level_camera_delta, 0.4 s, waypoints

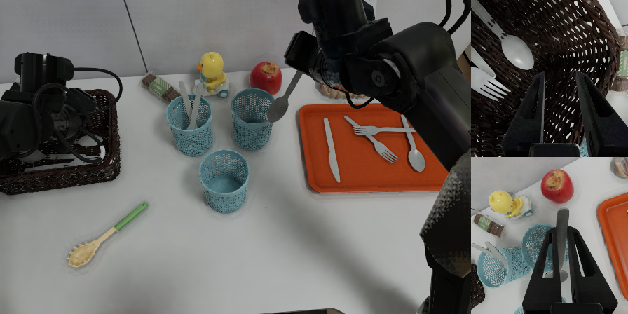R 122 417 422, -10 66 74, 90 38 -21, 9. L -298 551 399, -9 79 61, 56 -47 68, 25. Camera 661, 0 87 49, 100 0 0

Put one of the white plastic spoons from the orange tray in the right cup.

R424485530532468463491 L413533504468443471501
